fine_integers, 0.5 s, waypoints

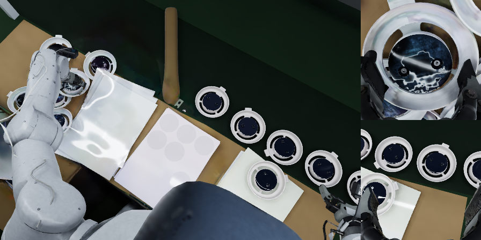R 456 -353 240, 78 20 -59, 25 -97 -1, 121. L 335 718 43, 12 20 -97, 35 -92 -15, 98. Camera 163 51 1064, 26 16 -95, 53 -85 0
45625,-35303,23993,-26816,-3326,-13556,12060,33549,71843,4265,-29066,-5123,-2286,9772

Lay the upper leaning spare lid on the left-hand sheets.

45625,-35304,23993,-26816,-3326,-13556,12060,33314,71872,3352,-29076,-5142,-2284,9688
